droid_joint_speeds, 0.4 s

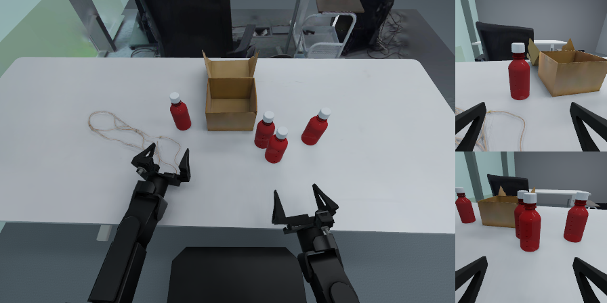R joints 32 3 8 -102 2 0 -20, 384 -141 85, 99 16 -1, 16 -99 0, 99. L joints -13 -8 -2 91 6 -8 13, 505 195 88, 98 -19 1, -19 -98 0, 98. Torso joints 43. Base. Camera 219 23 580, 50 2 -87, 0 -100 -2

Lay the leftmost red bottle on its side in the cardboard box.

[0.00, 0.00, 0.00, 0.00, 0.00, 0.00, 0.00, 0.01, 0.00, 0.00, 0.00, 0.00, 0.00, 0.00, 0.00, 0.02, 0.000, 0.048, 0.006, 0.000]
